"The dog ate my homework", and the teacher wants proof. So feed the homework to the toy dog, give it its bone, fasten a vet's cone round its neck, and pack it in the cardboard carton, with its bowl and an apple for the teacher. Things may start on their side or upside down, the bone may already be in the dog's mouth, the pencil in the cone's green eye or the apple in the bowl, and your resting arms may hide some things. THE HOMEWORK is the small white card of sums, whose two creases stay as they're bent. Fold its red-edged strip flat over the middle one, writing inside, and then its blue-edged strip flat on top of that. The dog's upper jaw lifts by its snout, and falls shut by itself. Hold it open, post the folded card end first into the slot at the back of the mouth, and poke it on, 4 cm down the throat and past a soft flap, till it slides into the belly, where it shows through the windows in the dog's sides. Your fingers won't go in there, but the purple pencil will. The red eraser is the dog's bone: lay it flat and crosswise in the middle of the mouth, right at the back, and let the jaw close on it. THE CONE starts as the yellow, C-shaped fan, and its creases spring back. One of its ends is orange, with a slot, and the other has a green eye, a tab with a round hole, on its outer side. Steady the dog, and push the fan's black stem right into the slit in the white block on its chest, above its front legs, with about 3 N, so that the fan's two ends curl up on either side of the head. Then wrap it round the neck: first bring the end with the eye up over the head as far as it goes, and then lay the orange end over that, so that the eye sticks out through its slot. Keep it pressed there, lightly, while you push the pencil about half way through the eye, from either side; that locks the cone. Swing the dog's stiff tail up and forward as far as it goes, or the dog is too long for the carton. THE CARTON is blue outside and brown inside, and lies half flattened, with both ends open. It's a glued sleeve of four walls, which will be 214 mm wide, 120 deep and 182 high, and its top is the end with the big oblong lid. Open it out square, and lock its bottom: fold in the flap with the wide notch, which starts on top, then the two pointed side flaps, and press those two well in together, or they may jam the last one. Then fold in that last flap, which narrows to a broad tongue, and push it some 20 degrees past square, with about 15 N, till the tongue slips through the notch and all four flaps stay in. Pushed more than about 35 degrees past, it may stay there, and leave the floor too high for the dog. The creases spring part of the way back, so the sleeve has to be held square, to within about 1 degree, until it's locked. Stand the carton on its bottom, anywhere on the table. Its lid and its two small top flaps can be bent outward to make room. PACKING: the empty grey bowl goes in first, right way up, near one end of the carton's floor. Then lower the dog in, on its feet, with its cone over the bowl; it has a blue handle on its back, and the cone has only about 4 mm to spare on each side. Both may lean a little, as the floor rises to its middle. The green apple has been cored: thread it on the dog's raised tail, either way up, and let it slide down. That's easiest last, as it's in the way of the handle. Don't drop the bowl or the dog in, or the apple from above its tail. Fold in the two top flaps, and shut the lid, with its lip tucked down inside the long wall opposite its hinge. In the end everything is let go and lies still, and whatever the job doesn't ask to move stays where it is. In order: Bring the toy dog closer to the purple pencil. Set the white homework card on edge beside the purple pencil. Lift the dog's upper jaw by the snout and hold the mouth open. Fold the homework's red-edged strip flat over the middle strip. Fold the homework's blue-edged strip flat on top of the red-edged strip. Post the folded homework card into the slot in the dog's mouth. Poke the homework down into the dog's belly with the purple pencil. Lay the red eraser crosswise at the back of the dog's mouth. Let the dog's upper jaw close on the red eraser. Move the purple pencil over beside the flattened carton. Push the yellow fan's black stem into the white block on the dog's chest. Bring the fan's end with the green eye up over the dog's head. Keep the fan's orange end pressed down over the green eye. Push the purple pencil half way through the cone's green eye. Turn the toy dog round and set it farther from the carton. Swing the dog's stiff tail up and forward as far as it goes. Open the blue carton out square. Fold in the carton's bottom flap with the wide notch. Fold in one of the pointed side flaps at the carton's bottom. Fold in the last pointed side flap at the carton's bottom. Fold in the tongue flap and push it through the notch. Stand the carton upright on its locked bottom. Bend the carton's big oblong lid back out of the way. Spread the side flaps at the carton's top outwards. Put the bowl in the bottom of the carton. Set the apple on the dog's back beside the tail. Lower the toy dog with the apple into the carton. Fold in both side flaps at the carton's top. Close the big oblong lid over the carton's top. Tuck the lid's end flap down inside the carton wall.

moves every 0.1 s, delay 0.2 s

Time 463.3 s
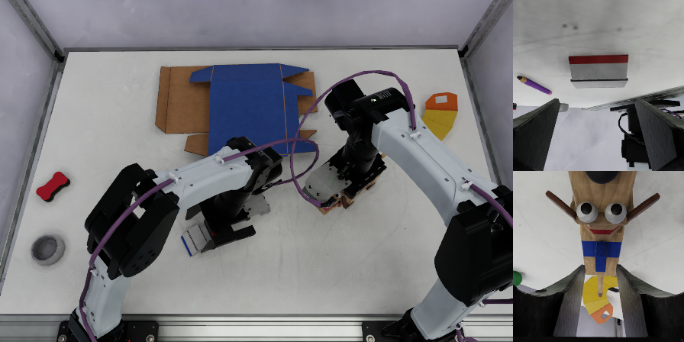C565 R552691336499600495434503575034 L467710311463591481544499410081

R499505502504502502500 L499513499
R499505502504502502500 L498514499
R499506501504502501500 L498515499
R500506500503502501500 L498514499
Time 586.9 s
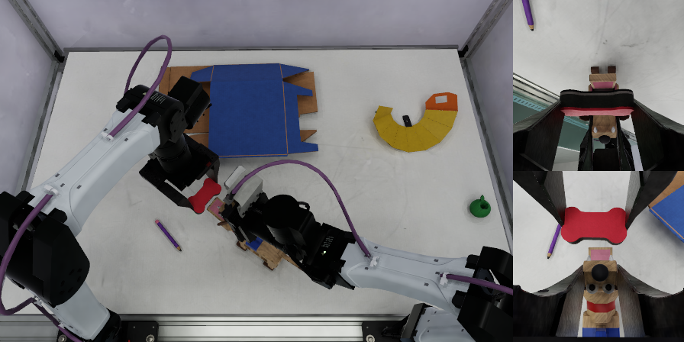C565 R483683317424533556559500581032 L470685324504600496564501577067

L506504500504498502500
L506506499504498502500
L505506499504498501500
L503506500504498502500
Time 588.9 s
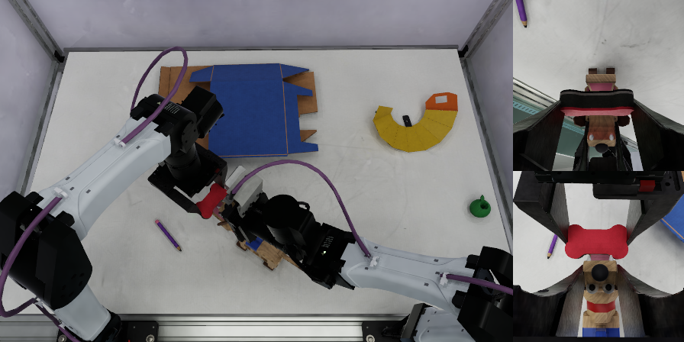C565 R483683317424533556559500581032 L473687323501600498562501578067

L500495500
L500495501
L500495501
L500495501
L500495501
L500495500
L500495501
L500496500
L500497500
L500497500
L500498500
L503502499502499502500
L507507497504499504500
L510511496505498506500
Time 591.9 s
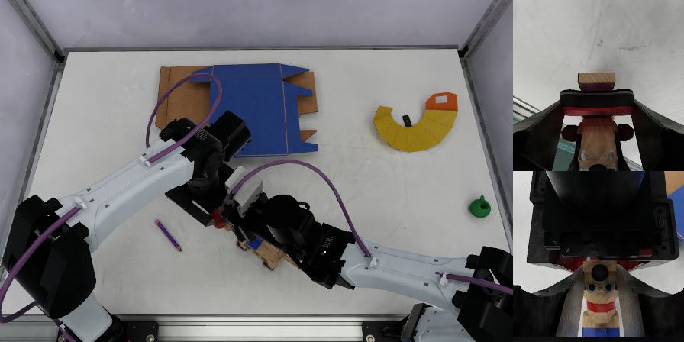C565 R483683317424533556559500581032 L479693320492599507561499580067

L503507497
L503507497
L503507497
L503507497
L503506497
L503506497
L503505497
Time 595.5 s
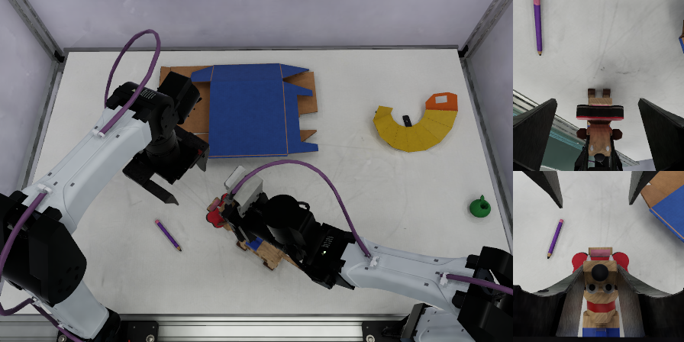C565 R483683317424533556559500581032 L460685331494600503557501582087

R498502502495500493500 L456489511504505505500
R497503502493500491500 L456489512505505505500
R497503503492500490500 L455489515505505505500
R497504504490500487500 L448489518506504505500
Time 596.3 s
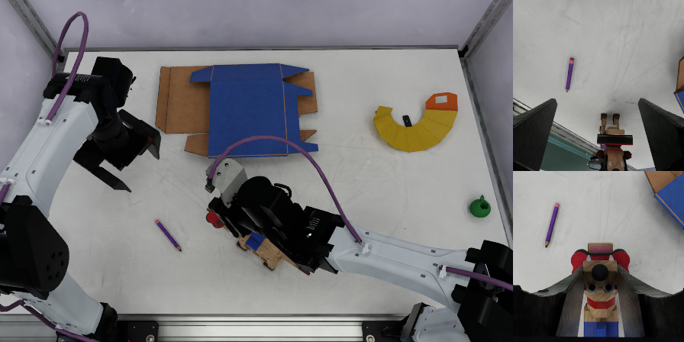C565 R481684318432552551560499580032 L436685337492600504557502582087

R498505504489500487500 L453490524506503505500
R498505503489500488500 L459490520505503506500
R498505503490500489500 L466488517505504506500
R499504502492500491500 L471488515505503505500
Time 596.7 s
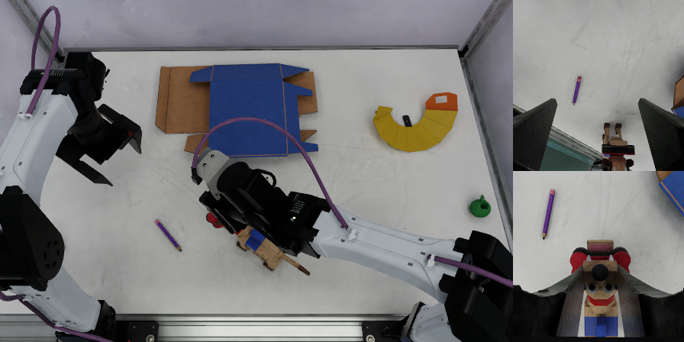C565 R480685319440565546560499580032 L426685341491599505557501582087

R499504502491499491500 L473488513505503505500
R499504502491499490500 L474488512505502505500
R498504502491499490500 L476488512504502505500
R499504501492500491500 L477489512504501505500
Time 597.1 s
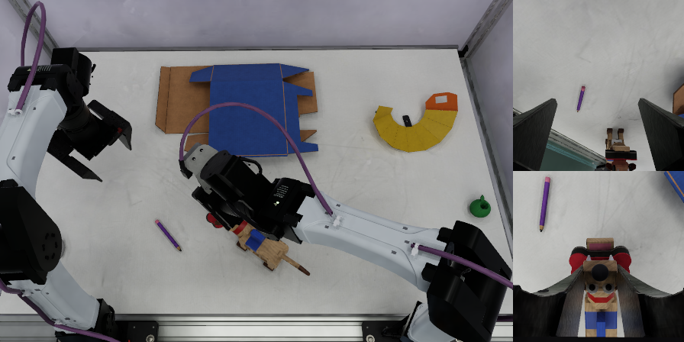C565 R480686319447575540560499580032 L420685344490599506558501581087

R499505502490500489500 L480489510504501505500
R498506502488500487500 L483489507504501505500
R499506502488500487500 L484488507504501505500
R499505502489500489500 L485488507504501505500
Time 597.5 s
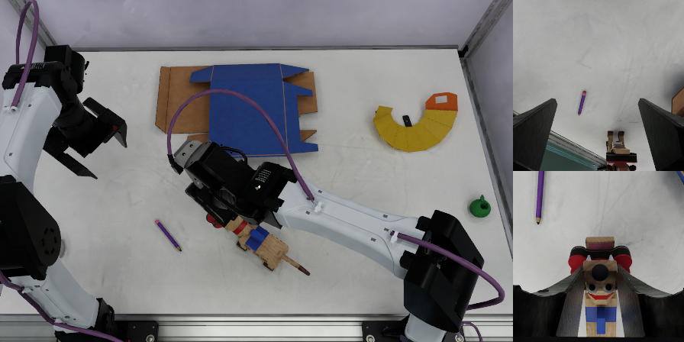C565 R479687320457584534560499580032 L418685345490599506559501581087

R500503501492500492500 L485488507504501505500
R500502501494500494500 L485488507504501505500
R500501501496500497500 L485488507504501505500
L485488507504500504500
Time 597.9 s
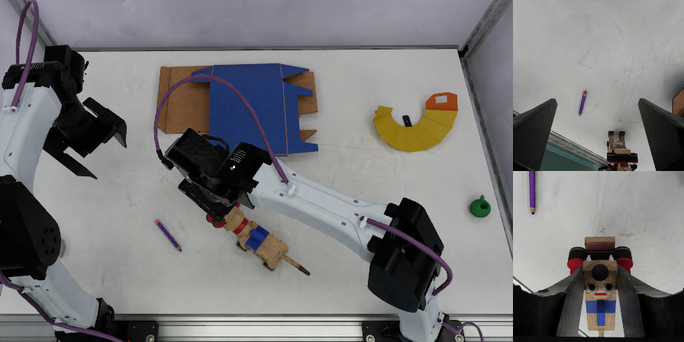C565 R479689320468591525560499580032 L418685345490599506559501581087

R499499502 L485488507504500504500
R499499502 L487489506504500504500
R499499502 L490492503502500504500
R499499502 L491492503502501503500
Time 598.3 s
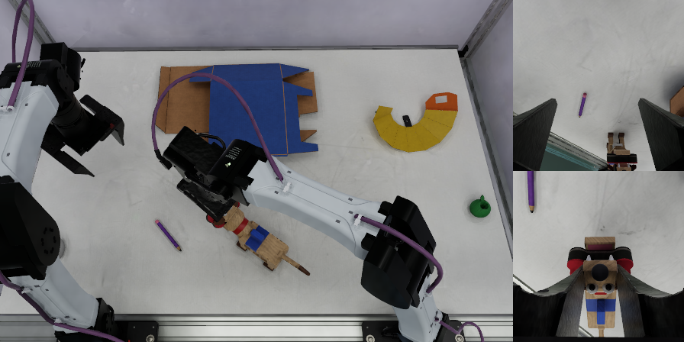C565 R479689320470592524560499580032 L416684346489599508559500581087

R499499502 L492492503502501503500
R499499502 L492492503502501503500
L492492503502500503500
L492492503502500503500
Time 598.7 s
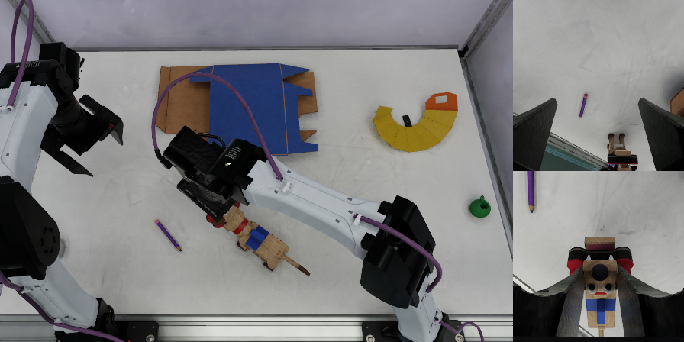C565 R479689320470592524560499580032 L416684346488599508559501581087

L492492503502500503500
L492493503502500503500
R498499501 L492493503502500503500
R498499501 L493494502502500502500
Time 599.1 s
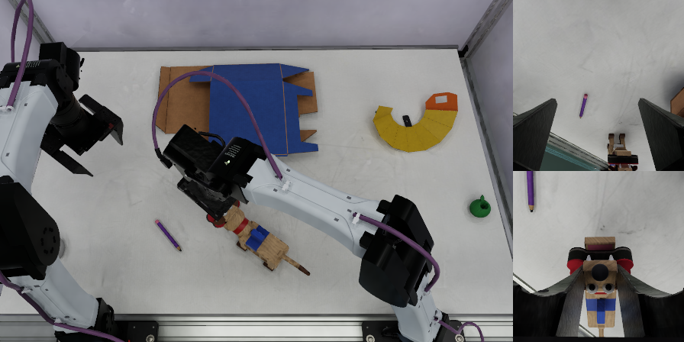C565 R479689320470593523560499580032 L416684346488599508559501581087

R498499500 L494494501
R498499500 L494495501
R498499500 L494495501
R498499500 L494495501
R498499500 L494495501
L494495501
L495495501
L497495502
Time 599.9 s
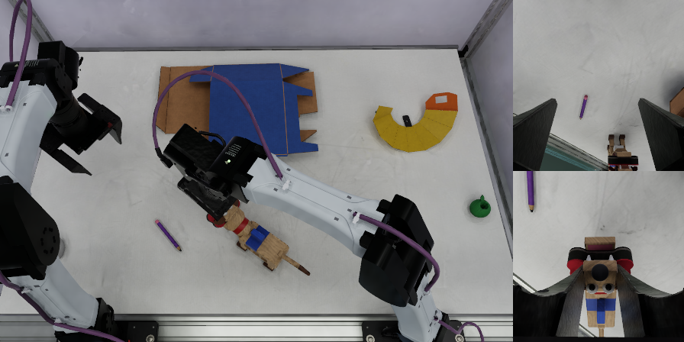C565 R479689320470593523560500580032 L415684346487599508559501581087

L499495501
L500496501
L500497500
L500497500
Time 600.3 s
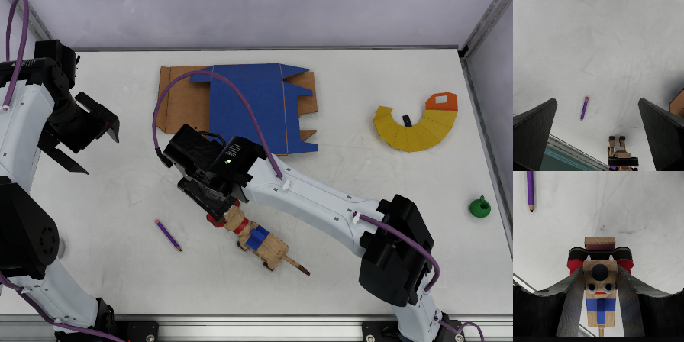C565 R479689320470593523560500580032 L414683347486599509559501581087

R503489498500500501514 L501497500
R507479495500500501514 L501497500
R505472496501501500512 L501498500
R504466499503501500500 L501498500
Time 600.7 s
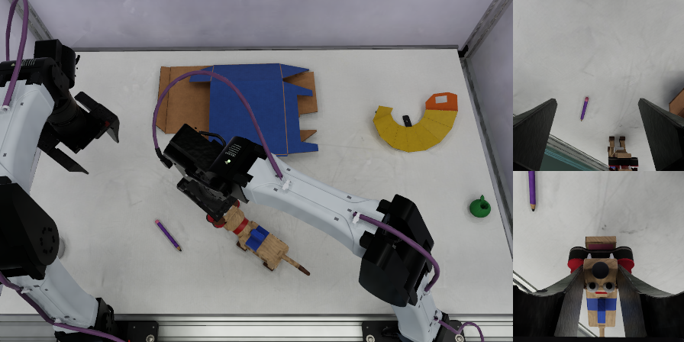C565 R478689319469593520559502580044 L414683347486599509559501581087

R495464501505503500500 L500498499
R500500500500500500500 L501498499
R500500500 L501498499
R504508500 L500498499
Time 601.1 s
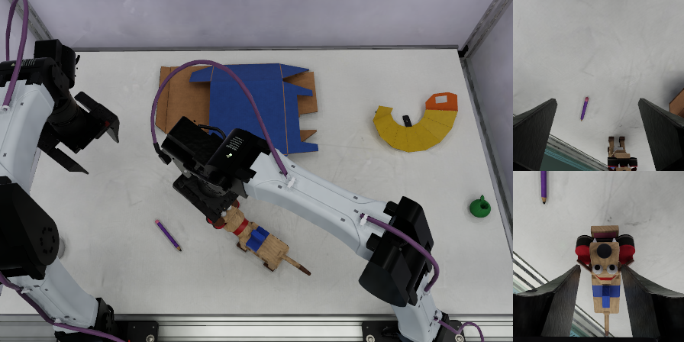C565 R478682318468593519560504580045 L414683347486599509559501581087

R501496506503500500500 L501498499
R500495507504500501500 L501498500
R500495507504500501500 L501498499
R502486505504501501500 L501498499
R505477503504501501500 L501498499
R499471504505501501500 L501498500
R493467506506502501500 L501498499
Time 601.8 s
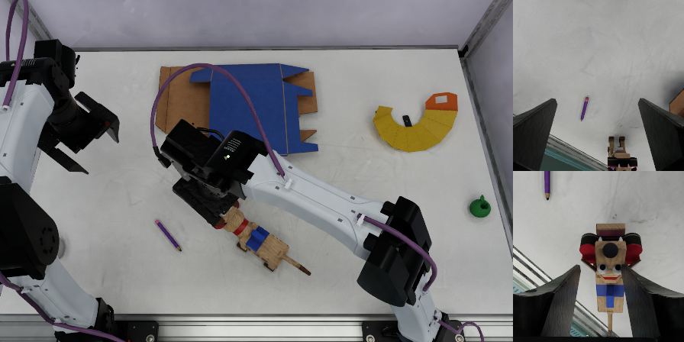C565 R479684316470594516560506580045 L414683347486599509559501581087

R477472509509504502500 L500498500
R467485508510506501500 L501498499
R462503505510508499500 L501498499
R462512505511509498500 L501498500
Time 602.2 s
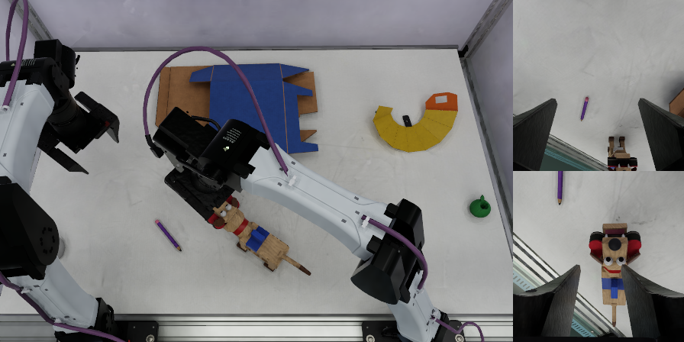C565 R475676316466592517561508579045 L414683347486599509559501581087

R468512508512510499500 L501498500
R470513510513510501500 L501498500
R470514511514511503500 L501498500
R466516513515510505500 L500498499
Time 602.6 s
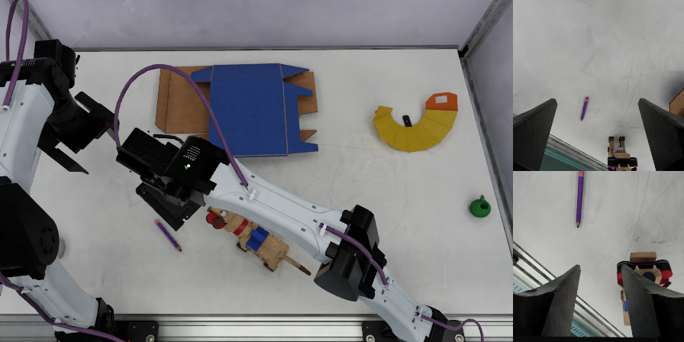C565 R462683314469593520564505576045 L414683347486599509559501580087

R470510514514509505500 L501498499
R471515514514508505500 L501498499
R472516515514508506500 L501498499
R471515515514507507500 L501498499
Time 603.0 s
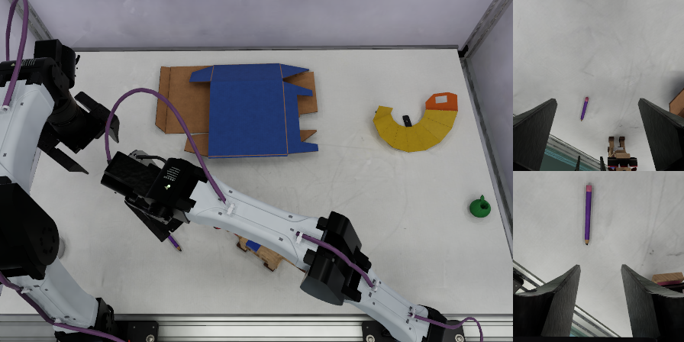C565 R456691312471592525569502572045 L414683347486599509559501580087

R477511514513506506500 L501498500
R482513513512505504500 L501498500
R487512514511505503500 L500498499
R489511515511504503500 L500498499
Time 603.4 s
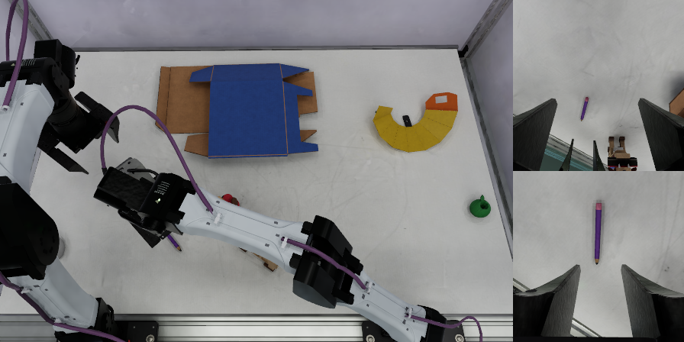C565 R450698312469590530572502570045 L414683347486599509559501580087

R490510515510504503500 L500498499
R491508514510503503500 L501498500
R491505513510503503500 L501498500
R492503513510503503500 L500498500
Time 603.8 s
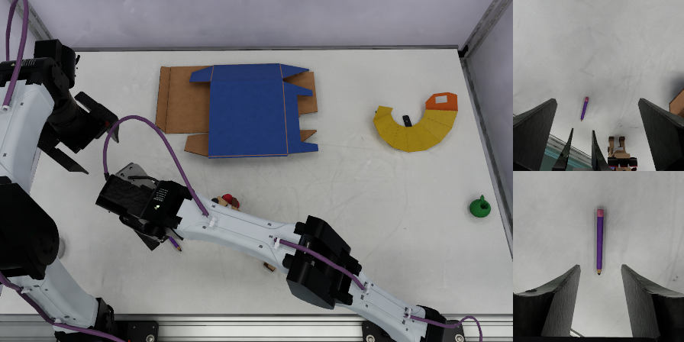C565 R448703312469590531573502569045 L414683347486599509559501580087

R493502513510503502500 L500498499
R493502513510502502500 L500498499
R494500513510502502500 L501498499
R495500512509502501500 L501498500
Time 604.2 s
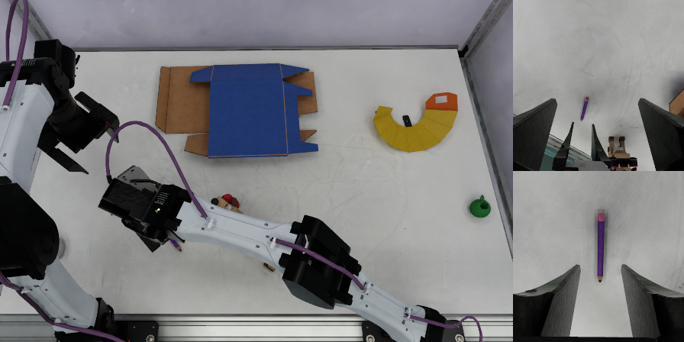C565 R448706312468589532573502568045 L414683347486599509559501580087

R495497512509502501500 L500498500
R495494512510502502500 L500498500
R495493512510502502500 L501498499
R495493512510502502500 L501498499
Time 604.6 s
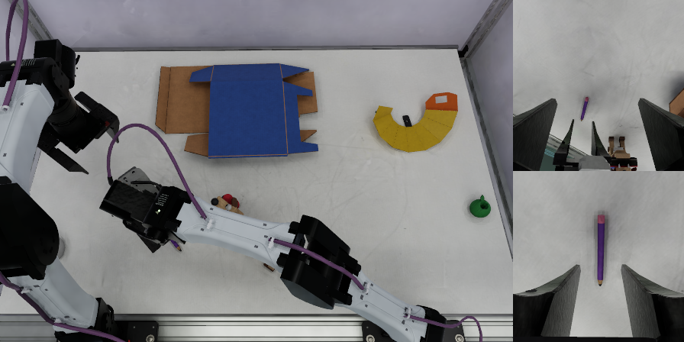C565 R448708312468589532573502568045 L414683347486599509559501580087

R495490512509502502500 L500498500
R494490512510502502500 L500498500
R495490512509502502500 L500498499
R495490512509502502500 L500498500
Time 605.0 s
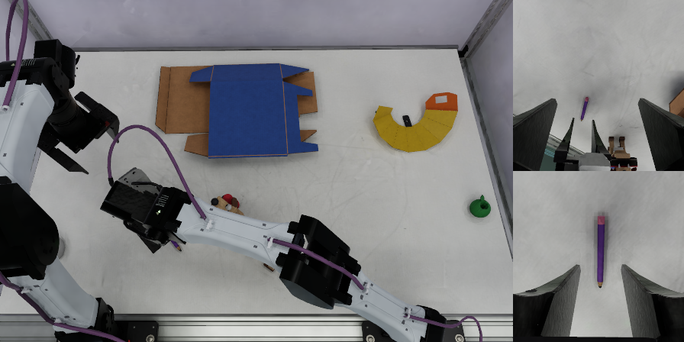C565 R448709312468589532573502568045 L414683347486599509559501580087

R495490512509502502500 L500498500
R495490512509502502500 L501498499
R495490512509502502500 L500498500
R495490511509502501500 L501498500
R497491509507501501500 L500498500
R498492506506501501500 L500498499
R498493506504500501500 L501498500
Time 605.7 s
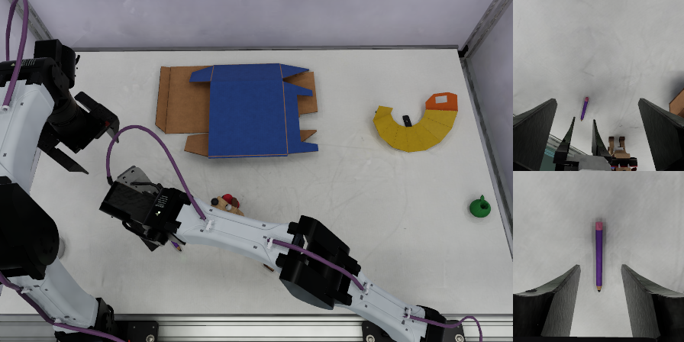C565 R447708314468588536574500567045 L414683347486599509559501580087

R499494505504500500500 L501498499
R500494504 L500498500
R500494504 L500498500
R500494504 L500498500
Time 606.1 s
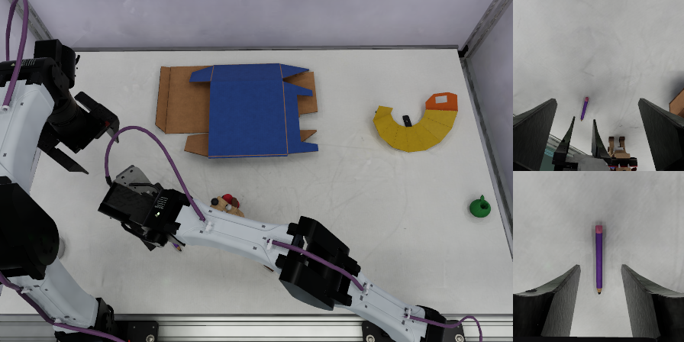C565 R446708314467587538574499567045 L414683347486599509559501580087

R500494503 L501498500
R500494503 L501498500
R500494503 L500498499
R500494503 L500498500
R500494504 L500498500
R500500504502500500494 L501498499
R501505504502501500494 L500498500
R501507504502501500487 L500498500
R502511503502501500487 L500498500
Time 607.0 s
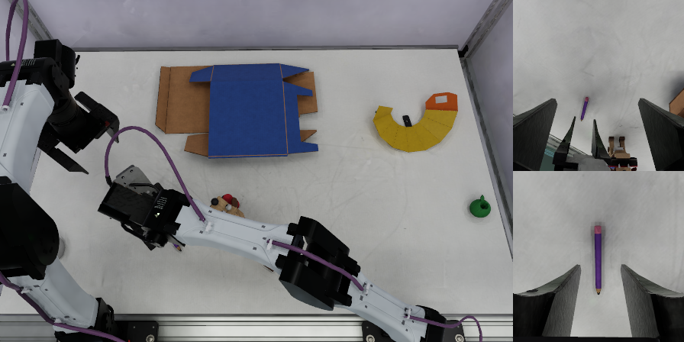C565 R446708315468586538575498567042 L414683347486599509559501580087

R502511503501501500487 L501498500
R501510503501501500493 L501498500
R500508504 L501498499
R500509504
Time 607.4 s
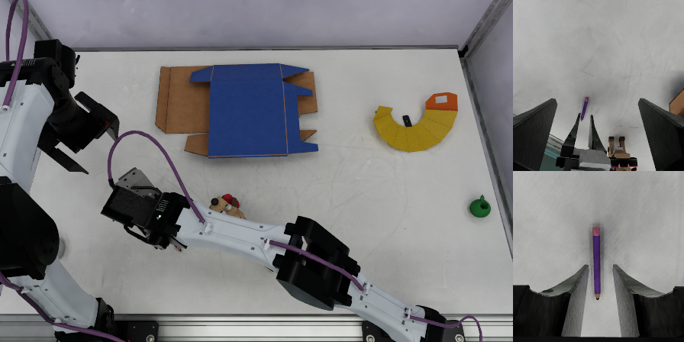C565 R447711315468587539575498566026 L414683347486599509559501580087

R501511503 L501498500
R502509503 L500498500
R502508503 L500498500
R503508502 L501498499
